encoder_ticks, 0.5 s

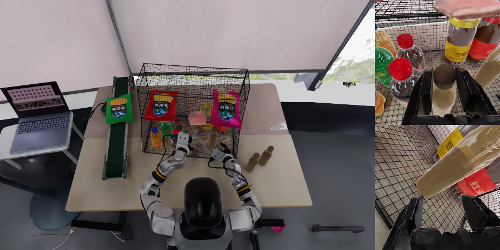R joints -24 -30 18 -3 -16 25 19, 403 -126 59, 88 26 -39, 47 -60 65, 48. L joints -52 31 -27 -11 -69 44 44, 415 36 167, 92 -26 -30, -27 -96 1, 26. Camera -156 47 1129, 55 -1 -83, -4 -100 -1
1780,1710,2249,2009,1868,2330,2260,48,1455,2403,1738,1918,1259,2547,2554,26

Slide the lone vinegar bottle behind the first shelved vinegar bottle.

1782,1710,2251,2004,1873,2329,2266,49,1452,2401,1720,1923,1285,2531,2532,0
